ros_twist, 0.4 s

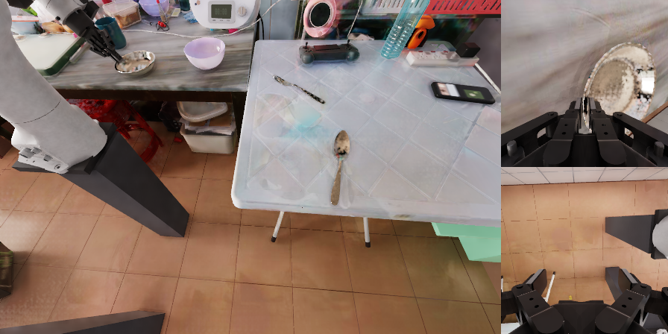R 321 -252 299, -5 1 -100, -100 4 5, 85. L -67 662 37, 54 -12 -84, 82 -14 55, 8. Camera 521 -70 441, -7 54 -84, 100 7 -3

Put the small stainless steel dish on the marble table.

right_twist: {linear: {x: 0.000, y: 0.000, z: 0.000}, angular: {x: 0.00, y: 0.00, z: 0.00}}
right_gripper: {position: 0.085}
left_twist: {linear: {x: 0.000, y: 0.001, z: 0.000}, angular: {x: 0.00, y: 0.00, z: 0.00}}
left_gripper: {position: 0.000}
